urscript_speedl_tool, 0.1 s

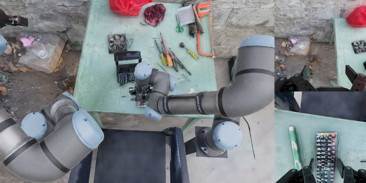R 37 1085 408, 1 100 0, -100 1 -8, 56. L -490 664 560, 1 86 51, 100 1 -3, 87. Camera 1108, 1 93 37, 100 -1 0

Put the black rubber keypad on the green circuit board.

speedl(in_tool([-0.001, 0.001, -0.179, 0.03, 0.00, 0.00]), a=5) # right
rq_move(0) # right
speedl(in_tool([0.000, 0.000, 0.000, 0.00, 0.00, 0.00]), a=5) # left
rq_move(1) # left
